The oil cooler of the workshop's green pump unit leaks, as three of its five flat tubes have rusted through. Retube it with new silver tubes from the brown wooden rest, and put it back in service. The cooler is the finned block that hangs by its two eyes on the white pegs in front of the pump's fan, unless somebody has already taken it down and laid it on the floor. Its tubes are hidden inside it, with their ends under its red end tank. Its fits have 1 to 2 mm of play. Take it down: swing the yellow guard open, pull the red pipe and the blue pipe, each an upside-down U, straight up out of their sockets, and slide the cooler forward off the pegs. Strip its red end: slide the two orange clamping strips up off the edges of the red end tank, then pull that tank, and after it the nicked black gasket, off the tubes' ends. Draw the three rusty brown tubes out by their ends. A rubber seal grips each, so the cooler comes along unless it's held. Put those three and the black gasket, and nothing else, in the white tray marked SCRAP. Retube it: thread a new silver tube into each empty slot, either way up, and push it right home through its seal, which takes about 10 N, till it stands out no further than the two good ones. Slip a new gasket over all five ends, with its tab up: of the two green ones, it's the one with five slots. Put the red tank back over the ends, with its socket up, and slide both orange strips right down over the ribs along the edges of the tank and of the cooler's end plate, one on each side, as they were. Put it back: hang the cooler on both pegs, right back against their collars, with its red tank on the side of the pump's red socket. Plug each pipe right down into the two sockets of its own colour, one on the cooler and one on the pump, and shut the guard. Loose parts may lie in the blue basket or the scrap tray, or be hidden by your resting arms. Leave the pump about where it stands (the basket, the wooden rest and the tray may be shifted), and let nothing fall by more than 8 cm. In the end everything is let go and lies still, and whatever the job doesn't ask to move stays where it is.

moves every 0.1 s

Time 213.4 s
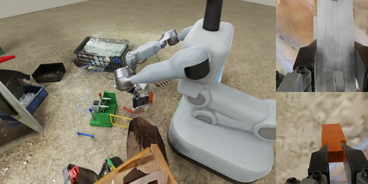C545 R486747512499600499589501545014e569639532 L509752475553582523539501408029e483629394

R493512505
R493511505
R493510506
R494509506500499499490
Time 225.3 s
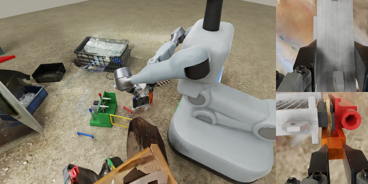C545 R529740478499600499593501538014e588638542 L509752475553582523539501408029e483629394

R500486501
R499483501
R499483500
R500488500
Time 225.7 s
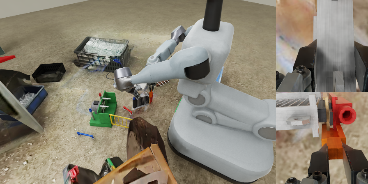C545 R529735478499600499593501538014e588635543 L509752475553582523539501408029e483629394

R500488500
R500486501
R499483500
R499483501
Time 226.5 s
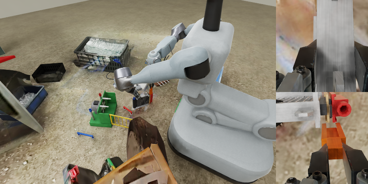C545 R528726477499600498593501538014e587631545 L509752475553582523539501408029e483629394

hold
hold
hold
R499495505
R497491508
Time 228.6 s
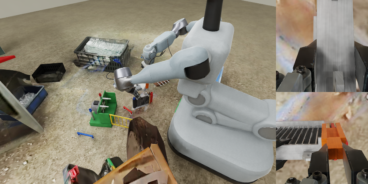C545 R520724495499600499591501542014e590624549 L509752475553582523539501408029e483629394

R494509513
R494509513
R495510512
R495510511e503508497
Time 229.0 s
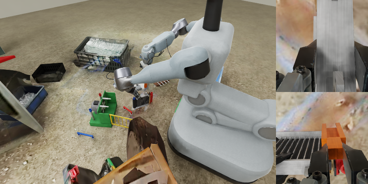C545 R518726500499600499591502542014e590624549 L509752475553582523539501408029e483629394

R496509509500499500490e503509497
R495509507
R493509508
R491510508
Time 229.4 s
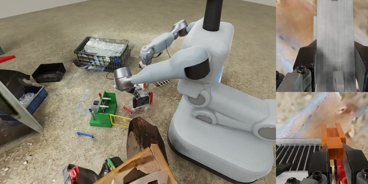C545 R516730503499600499591502542014e591627548 L509752475553582523539501408029e483629394

R491511508
R491511508500499500490
R492511508
R492511508e497511494
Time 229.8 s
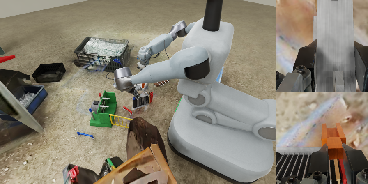C545 R512734507498600499590502543014e589628547 L509752475553582523539501408029e483629394

R494510507e498512494
R493510504500500499490
R491511503
R490512501
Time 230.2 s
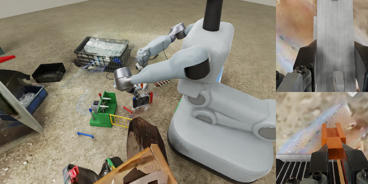C545 R508738508499600499590501544014e587631545 L509752475553582523539501408029e483629394

R491513502500499500490
R491513502
R491512503
R491512502e494512490
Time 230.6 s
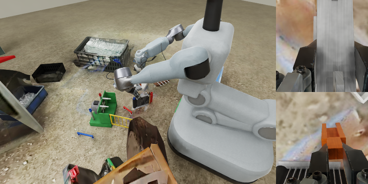C545 R504742509499600499590502545014e583634542 L509752475553582523539501408029e483629394

R493511502e496512491
R493511499500499499490
R491511500
R489512499
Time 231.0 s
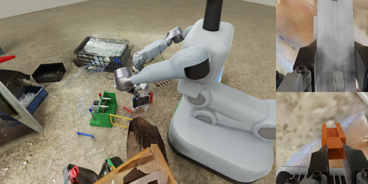C545 R501746508499600499589501545014e581637539 L509752475553582523539501408029e483629394

R491513500
R492513499
R493512499
R493511500
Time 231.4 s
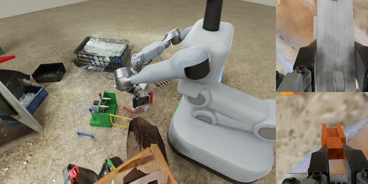C545 R497750508499600499589501545014e577639536 L509752475553582523539501408029e483629394

R493510500e496510491
R496507500e499509492
R499507499500499500490
R499508500
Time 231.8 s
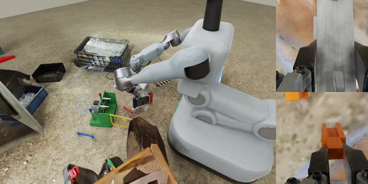C545 R495753509499600499589501546014e575641533 L509752475553582523539501408029e483629394

R499509498
R500509498
R500508499
R500508500
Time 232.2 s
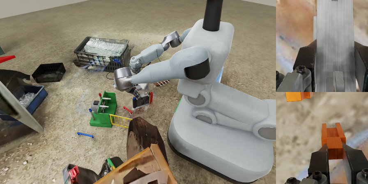C545 R494755508499600499589502546014e574642532 L509752475553582523539501408029e483629394

R500507500
R501507499
R501506499
R501506499
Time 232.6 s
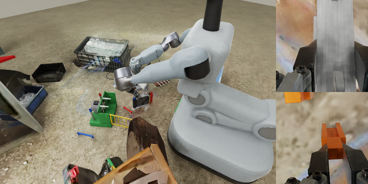C545 R494757508499600499589501546014e574643531 L509752475553582523539501408029e483629394

R500507499
R500505499
R501505499
R501506499
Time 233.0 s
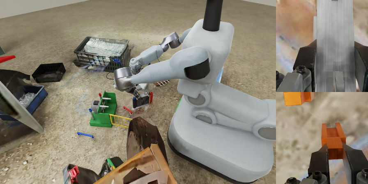C545 R494759508499600499589501546014e573643530 L509752475553582523539501408029e483629394

R501507499
R502507499
R502506499
R502504499500500499517
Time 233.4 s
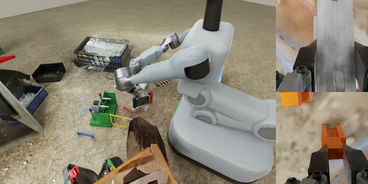C545 R494761508499600499589501546014e573644530 L509752475553582523539501408029e483629394

R501502498500500499518
R501501499500500500515
R501501499500500500505
hold
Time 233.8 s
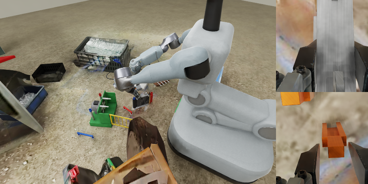C545 R494761508499600500589501546030e573644530 L509752475553582523539501408029e483629394

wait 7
R500494500
R501488500500499501500
R500484499
R499483499500498501500
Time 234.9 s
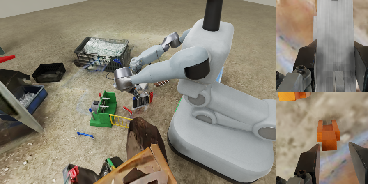C545 R495757508499600500588501547030e575643532 L509752475553582523539501408029e483629394

R498482498
R499482499500498501500
R499487499
R502489497500496503515
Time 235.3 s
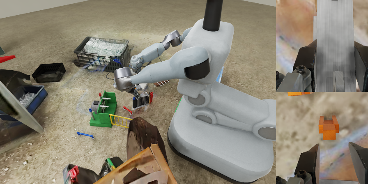C545 R495753508498600500587502549030e576641534 L509752475553582523539501408029e483629394

R506489496501493505515
R509489496502492505511
R510490491501491504500
R510490491501491505500
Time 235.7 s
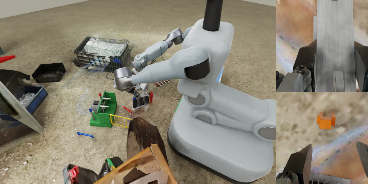C545 R498748507490600502581506559045e582639539 L509752475553582523539501408029e483629394

R511490493501491505500
R512490492501491505500
R510491492501491504500
R512492491501491504500
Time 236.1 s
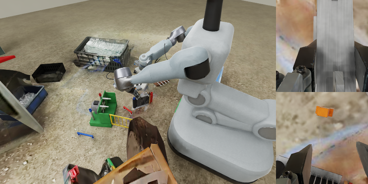C545 R502744505484599503574510567045e588636542 L509752475553582523539501408029e483629394

R512493492501491505500
R514493492501491505500
R512494492501492504500
R512495491501492504500
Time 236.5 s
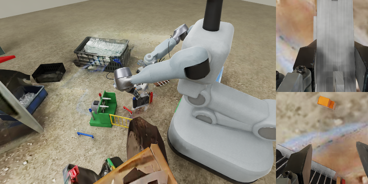C545 R506741503477597503565513575045e594634546 L509752475553582523539501408029e483629394

R513496491501491504500
R516496491501490504500
R513496492501492504500
R514497492501492504500
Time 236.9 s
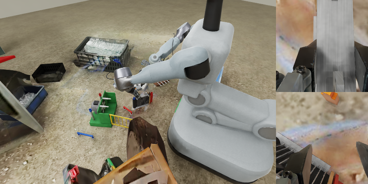C545 R510739501469595502553515584045e601631548 L509752475553582523539501408029e483629394

R514497491501491504500
R516497491501491504500
R514497491501492504500
R515498492501492503500
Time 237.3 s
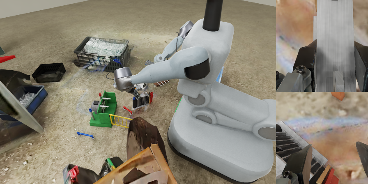C545 R515738499462593501541516590045e607628550 L509752475553582523539501408029e483629394

R515499492501492504500
R516499492501491504500
R516500491501492503500
R514499492501493504500
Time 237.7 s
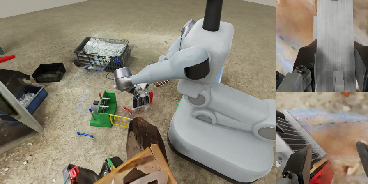C545 R520737496456590498529516594045e613626551 L509752475553582523539501408029e483629394

R515499491501492504500
R517500492501491504500
R515500492501492504500
R516501493501493504500
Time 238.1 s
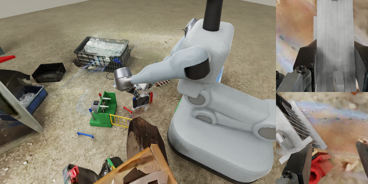C545 R525737494450587495517515597045e618623552 L509752475553582523539501408029e483629394

R515500492501491504500
R517501492501491504500
R513501494501493503500
R514503493501493503500
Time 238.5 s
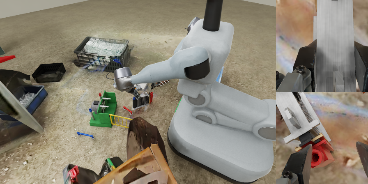C545 R529737491446584491504514599045e622621552 L509752475553582523539501408029e483629394

R513502493502491505500
R518504493502490505500
R513503496501494503500
R512506497501493503500
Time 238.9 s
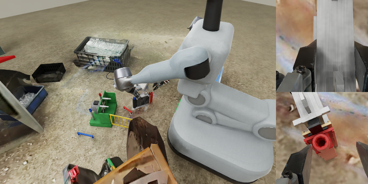C545 R534737488441580485491511599045e625619552 L509752475553582523539501408029e483629394

R510507495502490505500
R514510498502491504500
R510511500502492504500
R506513501502492504500
